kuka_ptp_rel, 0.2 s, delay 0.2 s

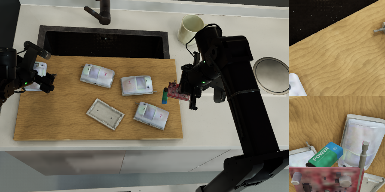R joints 6 98 105 -89 -12 111, 320 -218 173, 6 25 -97, -98 22 -1, 12. L joints -6 94 62 -15 19 19, 429 198 78, 60 -40 -69, -55 -84 1, 69. Camera -5 -6 862, 40 -14 -91, -5 -99 12

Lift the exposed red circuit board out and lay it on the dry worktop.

R: PTP_REL {A1 -4.46, A2 1.24, A3 -0.63, A4 0.01, A5 -0.45, A6 -7.67}
R: GRIP(0.0)
L: PTP_REL {A1 0.58, A2 2.19, A3 2.56, A4 -2.01, A5 4.32, A6 5.41}
L: GRIP(69.3)
